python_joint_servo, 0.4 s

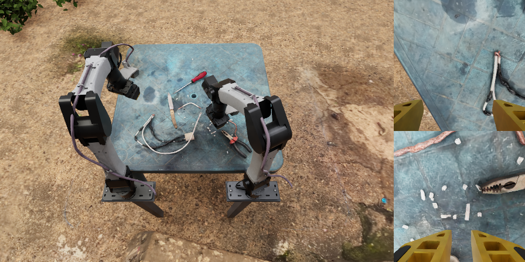R joints 25 100 68 -56 0 85, 285 -112 71, 4 2 -100, -86 -51 -4, 15. L joints 5 107 96 -72 5 27, 380 269 158, 15 -6 -99, -38 -92 0, 60. Camera -192 -46 885, 47 2 -88, 0 -100 -2
right.servo_j([0.445, 1.740, 1.193, -0.984, 0.007, 1.490])
right.gripper.move(0.015)
left.servo_j([0.079, 1.860, 1.679, -1.252, 0.080, 0.469])
left.gripper.move(0.060)

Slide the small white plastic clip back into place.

right.servo_j([0.460, 1.799, 1.137, -0.931, 0.010, 1.556])
